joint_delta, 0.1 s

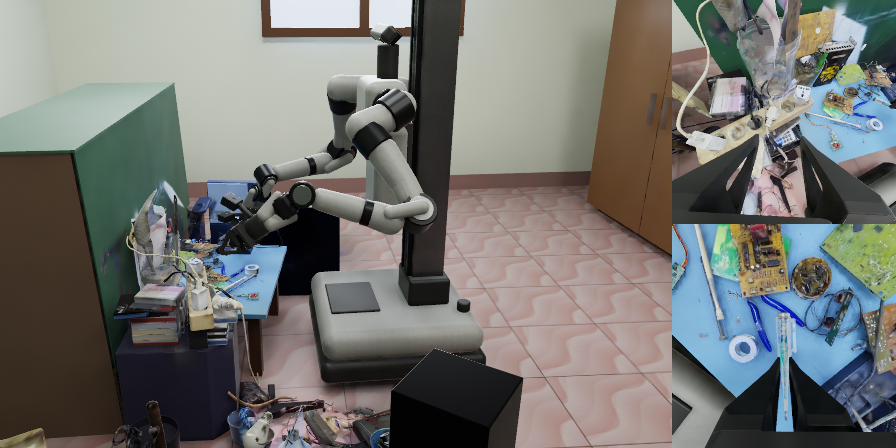R joints 3 35 -20 -110 -2 60 -31, 471 -182 68, 28 24 -93, 62 -78 -1, 10. L joints 28 42 22 -143 28 52 -23, 480 247 241, 72 -33 -61, -42 -91 0, 50. Torso joints 249. Base. Camera 375 1709 830, -11 -93 -34, -99 12 0

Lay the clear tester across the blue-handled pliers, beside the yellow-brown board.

R464523457526479446450490 L500500500500500500500502 B500500500
